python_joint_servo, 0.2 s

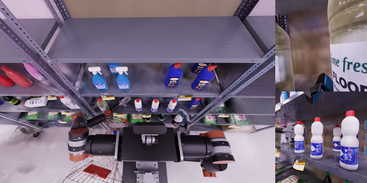R joints 83 -83 3 96 -98 -114 -1, 241 -258 156, 54 84 5, -73 43 53, 121, tips -102 -40 148, -150 -182 138, -123 -202 135, -93 -218 133. L joints -124 -64 -21 95 -130 15 -1, 550 239 103, 78 62 -2, 56 -69 45, 22, tips -98 70 132, -91 102 127, -63 114 123, -38 132 120. Camera -104 43 1227, 50 3 -86, 1 -100 -2
right.servo_j([1.451, -1.457, 0.047, 1.681, -1.707, -1.994, -0.021])
right.gripper.move(0.121)
right.move_thumb(-0.102, -0.040, 0.148)
right.move_index(-0.150, -0.182, 0.138)
right.move_middle(-0.123, -0.202, 0.135)
right.move_ring(-0.093, -0.218, 0.133)
left.servo_j([-2.160, -1.116, -0.370, 1.651, -2.262, 0.262, -0.019])
left.gripper.move(0.022)
left.move_thumb(-0.098, 0.070, 0.132)
left.move_index(-0.091, 0.102, 0.127)
left.move_middle(-0.063, 0.114, 0.123)
left.move_ring(-0.038, 0.132, 0.120)

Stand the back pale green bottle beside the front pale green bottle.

right.move_index(-0.150, -0.183, 0.137)
right.move_middle(-0.123, -0.203, 0.134)
right.move_ring(-0.094, -0.219, 0.133)
left.servo_j([-2.055, -0.976, -0.462, 1.787, -2.214, 0.054, -0.035])
left.gripper.move(0.000)
left.move_thumb(-0.098, 0.069, 0.133)
left.move_middle(-0.064, 0.115, 0.124)
left.move_ring(-0.039, 0.132, 0.121)
